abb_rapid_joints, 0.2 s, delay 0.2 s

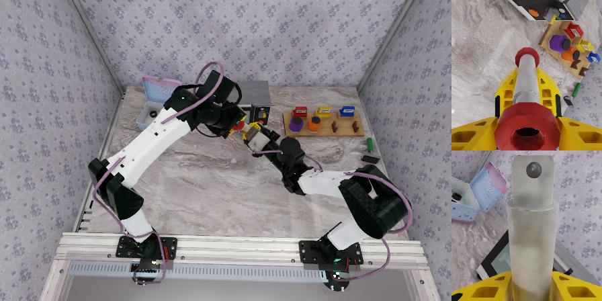R joints 37 88 33 55 -3 -38, 351 -36 208, 77 63 0, 50 -61 61, 24. L joints -41 96 106 -61 5 -81, 318 10 283, 41 -46 -79, 48 -62 62, 39. Camera -167 13 906, 53 4 -85, 3 -100 -2
T_ROB_R: MoveAbsJ [36.8,88.3,33.2,55.4,-2.8,-37.5], vmax, fine, tool0;
T_ROB_R: g_MoveTo 23.8;
T_ROB_L: MoveAbsJ [-40.8,96.4,105.8,-60.6,4.8,-81.0], vmax, fine, tool0;
T_ROB_L: g_MoveTo 39.3;

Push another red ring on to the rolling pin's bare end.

T_ROB_R: g_MoveTo 11.6;
T_ROB_L: MoveAbsJ [-40.9,97.2,106.1,-60.4,5.1,-81.2], vmax, fine, tool0;
T_ROB_L: g_MoveTo 27.7;
